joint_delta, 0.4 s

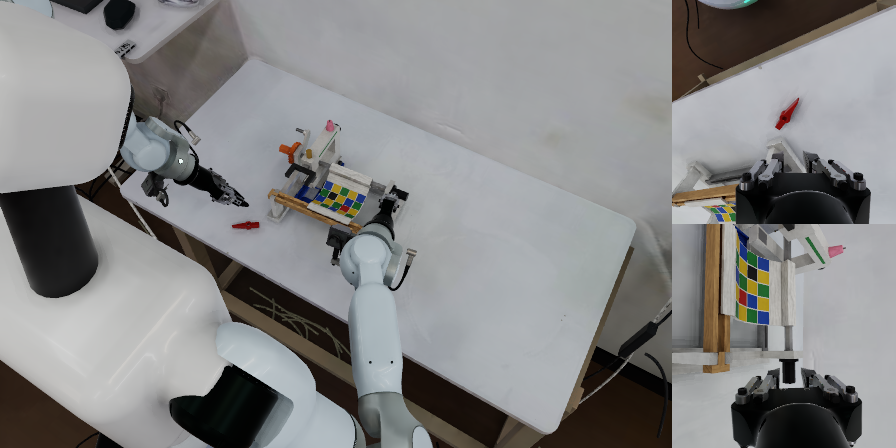R joints -49 58 -6 99 -53 -23 -29, 596 -122 135, 83 23 -50, 50 4 86, 31. L joints -46 -52 139 -105 57 14 2, 453 201 74, 40 -39 -83, 43 88 -20, 28. Camera -99 -422 1183, 46 30 -84, 52 -85 -2

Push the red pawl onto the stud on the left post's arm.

R500500500500500500500501 L496461546507635517487501
